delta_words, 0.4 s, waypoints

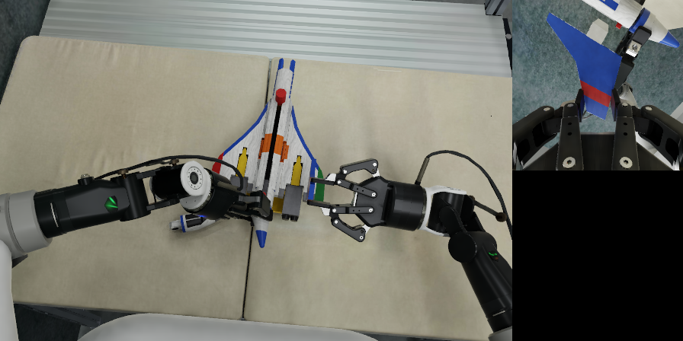R 97 735 279, -98 0 17, -15 49 -86, 34. L 6 837 272, 61 80 1, -79 60 12, 36. Camera 962, 0 92 40, 100 0 0

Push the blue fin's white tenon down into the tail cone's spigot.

R right 0 tipaway 0 close 34 L right 1 away 6 tipaway 0 close 2
